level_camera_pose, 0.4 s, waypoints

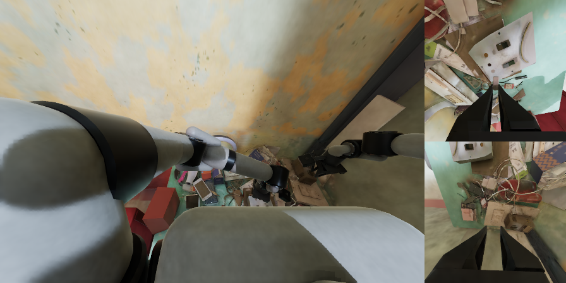R 448 482 283, 0 100 -2, -1 2 100, 26. L 211 601 231, -1 100 0, -35 0 -94, 10. Base. Camera 762, 0 72 70, 100 -1 0
R612620321500600498499502600026 L553650308499600500465500406010 B500500500

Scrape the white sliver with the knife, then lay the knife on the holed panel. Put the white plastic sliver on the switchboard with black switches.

R615620320500600499499501600027 L554651308500600501465501406000
